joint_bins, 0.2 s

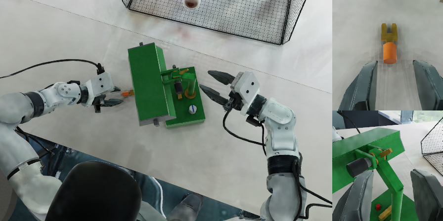R joints -75 -69 71 21 87 -8 59, 358 -82 228, 25 96 -15, 97 -25 1, 35. L joints -88 73 -129 6 -84 -18 -23, 314 151 23, 42 -63 -65, -82 -57 1, 32. Camera 83 -81 889, 26 10 -96, 33 -95 -1

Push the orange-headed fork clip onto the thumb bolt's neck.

128 128 128 128 128 128 128 109 131 121 129 132 126 128 130 96
